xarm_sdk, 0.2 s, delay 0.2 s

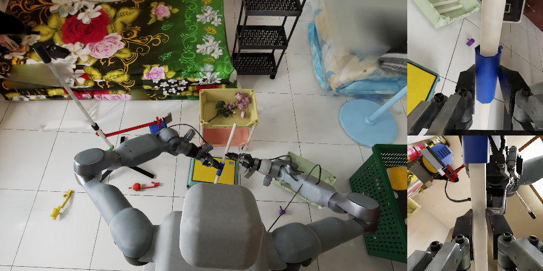R 427 -71 422, 26 97 4, -76 17 62, 14. L 384 -46 365, -22 -84 -50, -79 -15 60, 23. Camera -48 40 1535, 45 1 -89, 6 -100 2
right.set_servo_cartesian([426.7, -70.8, 422.2, 85.9, 51.5, 161.9])
right.set_gripper_position(120)
left.set_servo_cartesian([384.5, -45.7, 365.4, 129.9, -39.1, -42.3])
left.set_gripper_position(196)

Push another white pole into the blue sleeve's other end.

right.set_servo_cartesian([426.2, -70.7, 421.3, 86.2, 51.4, 162.2])
right.set_gripper_position(288)
left.set_servo_cartesian([382.5, -46.9, 364.3, 129.8, -39.2, -42.7])
left.set_gripper_position(0)
